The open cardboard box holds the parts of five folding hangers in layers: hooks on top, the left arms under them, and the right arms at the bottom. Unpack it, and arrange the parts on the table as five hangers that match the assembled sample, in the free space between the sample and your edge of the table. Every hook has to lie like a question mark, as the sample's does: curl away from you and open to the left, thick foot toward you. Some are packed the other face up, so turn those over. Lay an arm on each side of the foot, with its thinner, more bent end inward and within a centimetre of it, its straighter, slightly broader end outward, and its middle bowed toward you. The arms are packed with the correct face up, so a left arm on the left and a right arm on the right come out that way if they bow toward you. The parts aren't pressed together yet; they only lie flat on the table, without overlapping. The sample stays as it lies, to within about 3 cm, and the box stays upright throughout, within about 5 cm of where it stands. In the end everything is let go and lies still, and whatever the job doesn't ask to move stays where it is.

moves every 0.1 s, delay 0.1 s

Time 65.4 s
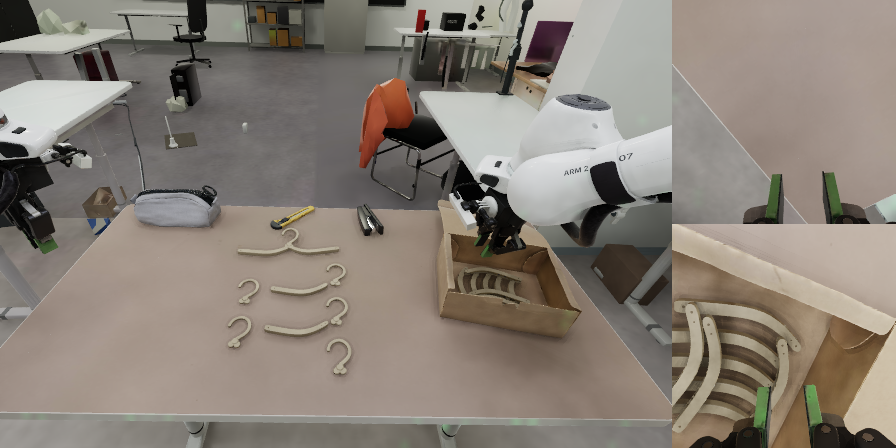C537 R586623387495598520474480594021e613504272 L375600360500600500586500450029e374512241

R498518502
R500506501
R501497501
hold
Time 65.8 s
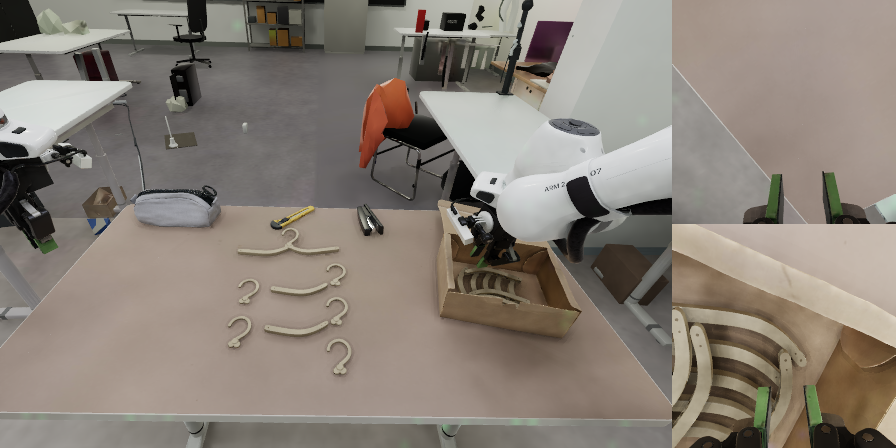C537 R586628387494598520474479594021e611504277 L375600360500600500586500450029e374512241

hold
hold
R499511502
R498523504
R497526506
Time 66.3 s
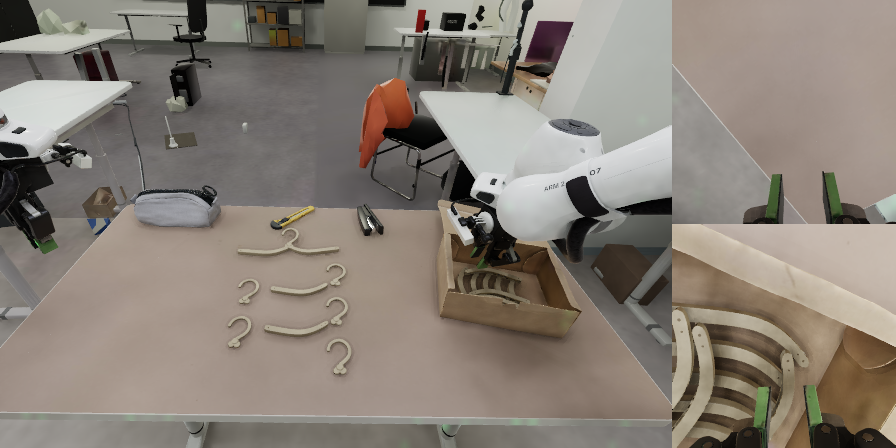C537 R586632388494598519473480594021e609504279 L375600360500600500586500450029e374512241

R497520506
R499508504
R500506503
R500504502501500500478
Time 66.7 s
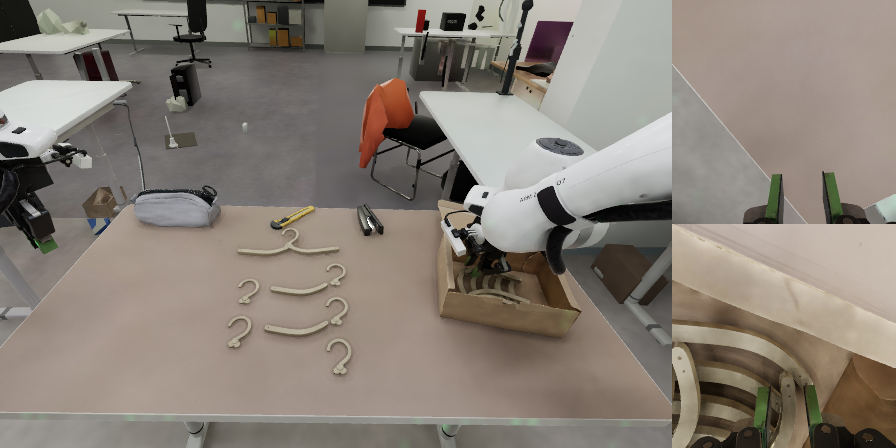C537 R585637389494598520473479594021e605505285 L375600360500600500586500450029e374512241

R499502501501500500478
R500501500500501500481
R500500500500501500490
R500500500500500499491
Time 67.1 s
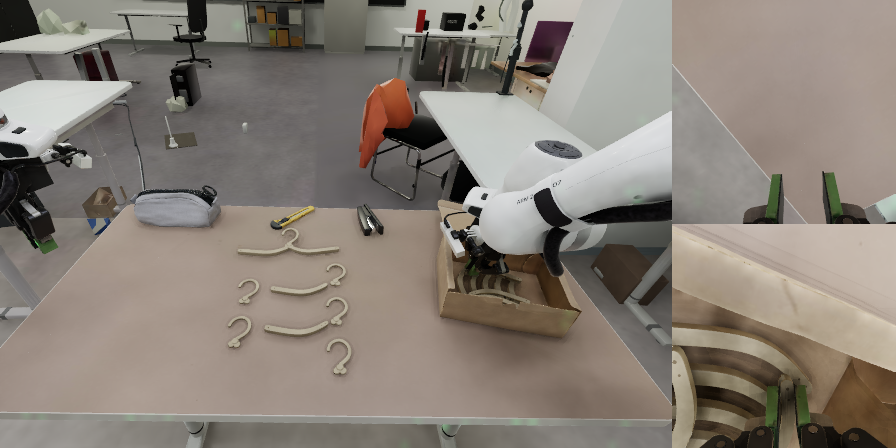C537 R585638389494598520474479594009e604505285 L375600360500600500586500450029e374512241

R500500500500500499491
R500500500500500500491
hold
R499484500
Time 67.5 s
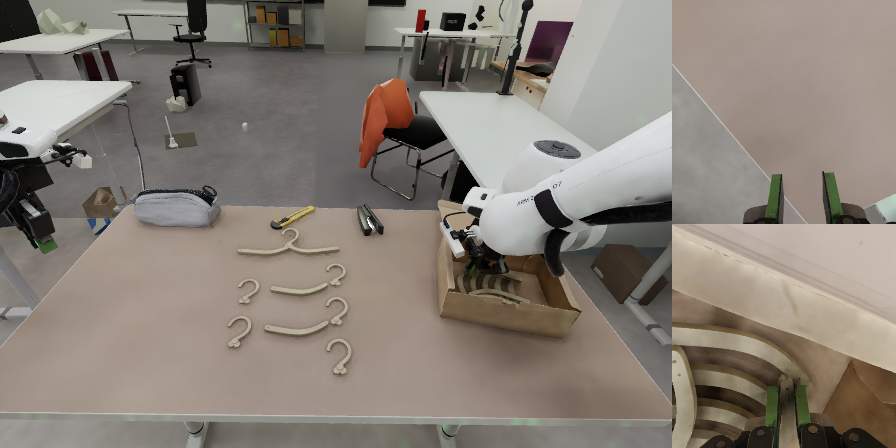C537 R585638389495598520474479594009e606505283 L375600360500600500586500450029e374512241

R500468500
R498446497500506500491
R497437493500513500491
R480452482500521499491
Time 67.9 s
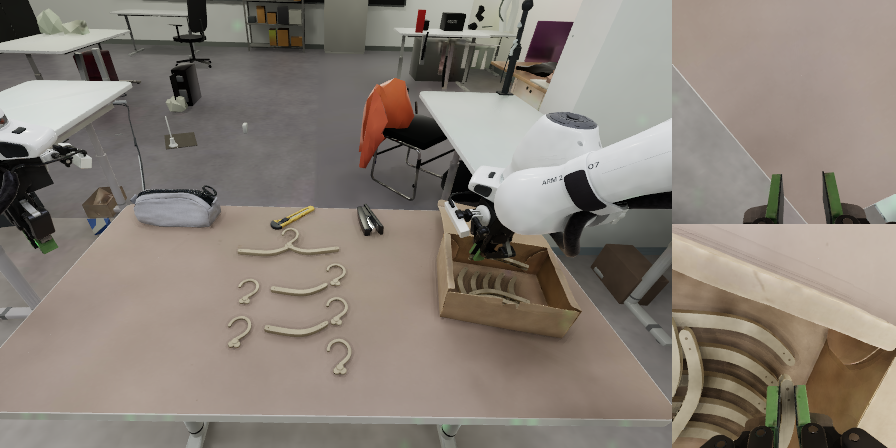C537 R584619389495598521482478596009e611504274 L375600360500600500586500450029e374512241

R467471473499527499491
R458493468500531498491
R475497481500521498491
R476499479500523499491
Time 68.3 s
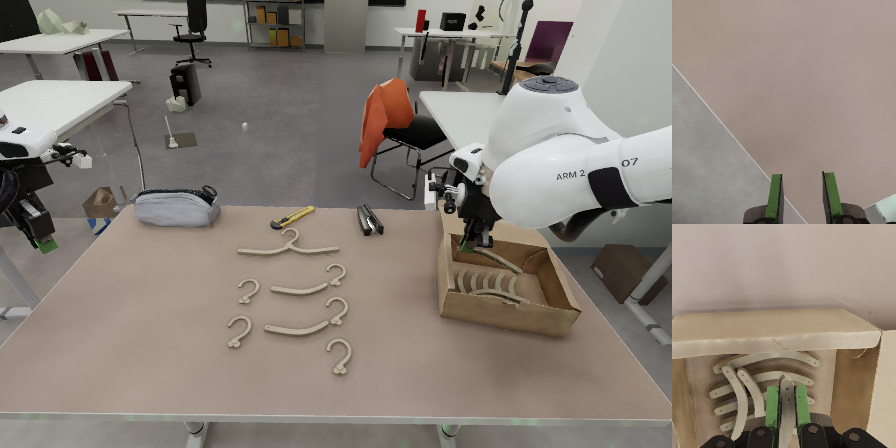C537 R569612378505598520518479596009e613504265 L375600360500600500586500450029e374512241

R485500487500518500491
R471499478501524499491
R469500475501535500491
R460500469500540499491
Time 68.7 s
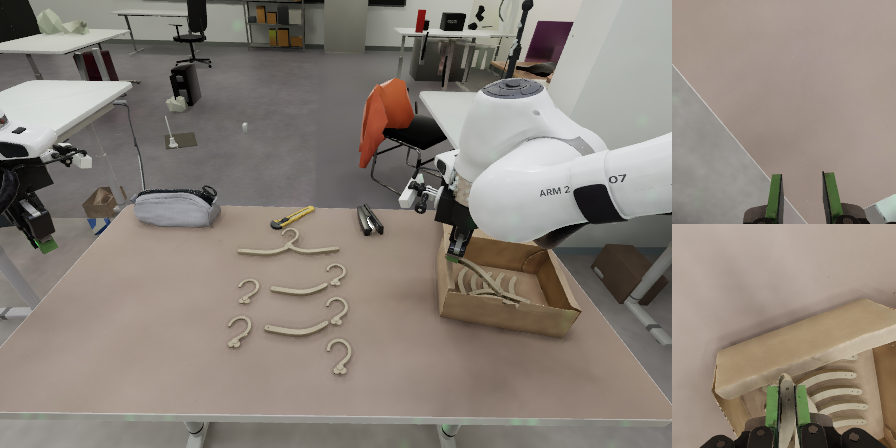C537 R560612370511598518555479581009e609503264 L375600360500600500586500450029e374512241

R457500469500540499491
R463502473500540500491
R463504473500540500491
R463508472499540500491
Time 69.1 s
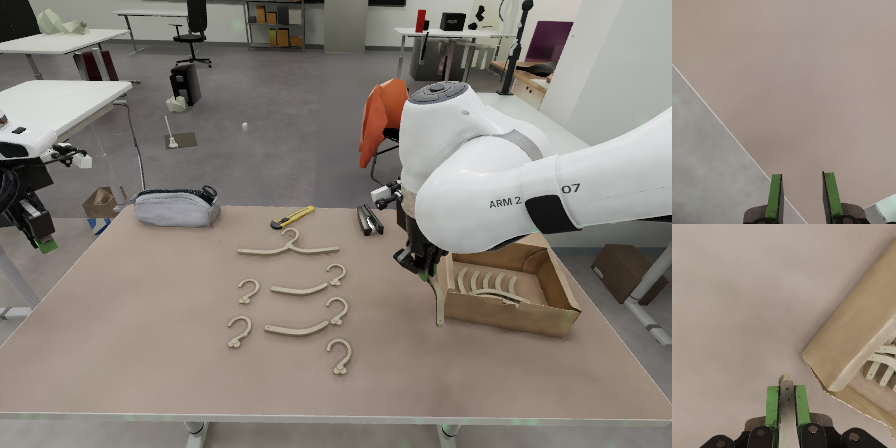C537 R543613357519598508591479536009e602503267 L375600360500600500586500450029e374512241

R462510473499540499491
R461513472500539499491
R460515471500539500491
R458517468500539500491
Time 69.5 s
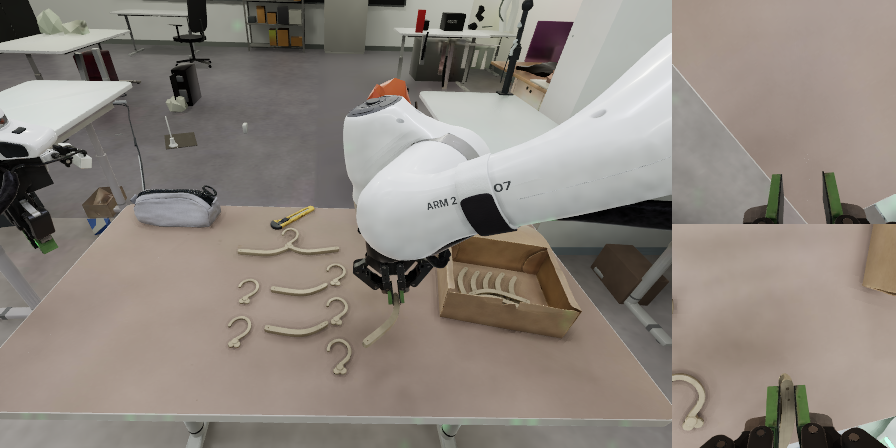C537 R527618345521598496595479479009e594504274 L375600360500600500586500450029e374512241

R458518468500540500491
R452520465500538500491
R448522463500536501491
R455520468500526500491
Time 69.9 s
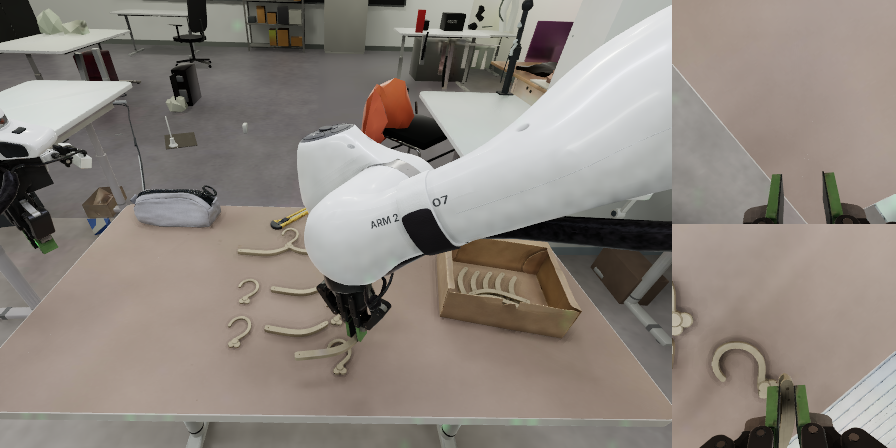C537 R508626330515598485569479430009e587506280 L375600360500600500586500450029e374512241

R464516475500516500491
R483506489500508500491
R495501497
R501499502
